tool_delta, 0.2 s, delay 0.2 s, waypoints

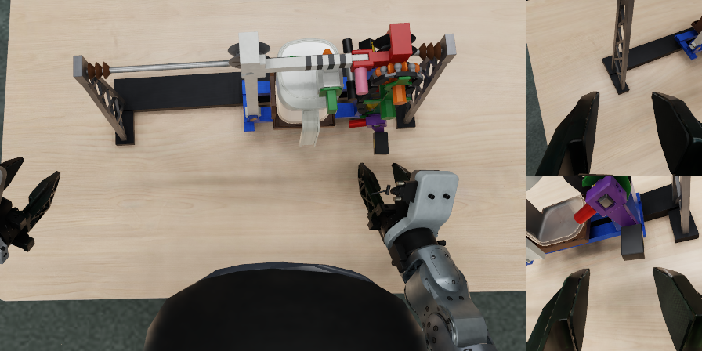R 150 743 144, -23 46 86, 92 38 5, 43. L -244 621 118, 32 57 76, 93 -2 -38, 38. Camera 821, 0 98 18, 100 0 0

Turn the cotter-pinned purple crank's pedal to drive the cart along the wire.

R503498477500500501501 L500501500500500500502
